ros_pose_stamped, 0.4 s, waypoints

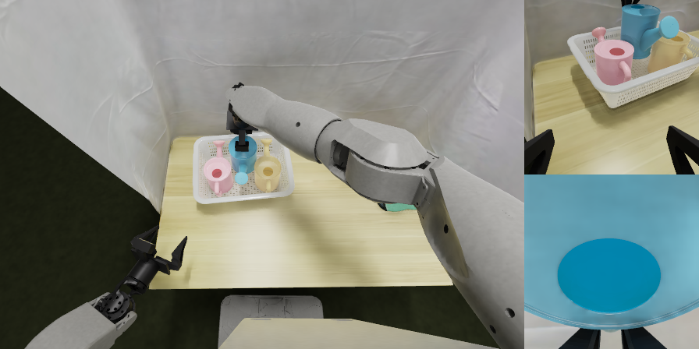R 700 124 167, 19 1 -98, 0 100 1, 15. L 329 317 187, 89 -34 -31, -36 -93 0, 89. Base. Head 0 64. Camera 164 64 926, 44 -1 -90, 1 -100 1
right_pose: {position: {x: 0.7003, y: 0.1244, z: 0.1674}, orientation: {x: 0.000, y: 0.995, z: 0.007, w: 0.095}}
right_gripper: {position: 0.0154}
left_pose: {position: {x: 0.3285, y: 0.3172, z: 0.1866}, orientation: {x: 0.796, y: -0.145, z: 0.577, w: 0.108}}
left_gripper: {position: 0.0892}
base: {forward: 0.0000, left: 0.0000, turn_left: 0.000}
head: {pan: 0.000, tilt: 1.114}

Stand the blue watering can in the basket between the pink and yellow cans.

right_pose: {position: {x: 0.7063, y: 0.1190, z: 0.1309}, orientation: {x: 0.002, y: 0.995, z: 0.007, w: 0.098}}
right_gripper: {position: 0.0000}
left_pose: {position: {x: 0.3284, y: 0.3171, z: 0.1865}, orientation: {x: 0.797, y: -0.145, z: 0.577, w: 0.108}}
left_gripper: {position: 0.0900}
base: {forward: 0.0000, left: -0.0001, turn_left: 0.000}
